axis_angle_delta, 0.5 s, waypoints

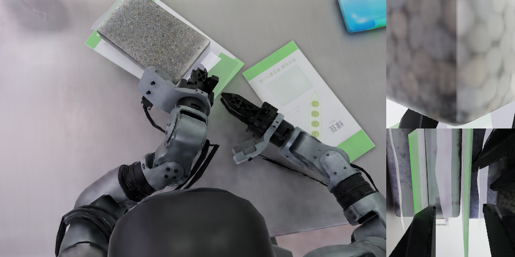R 289 -79 63, 66 75 -4, 4 2 100, 25. L 336 -30 92, 78 -20 -59, 44 -48 76, 20. Camera 111 6 687, 20 -2 -98, -12 -99 0

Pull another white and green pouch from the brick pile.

right position: 1.8 2.7 0.4; rotation: -0.05 -0.69 0.72 1.3; gripper: 2.6
left position: 0.0 0.0 0.0; rotation: -0.15 0.05 0.99 0.1; gripper: 2.0
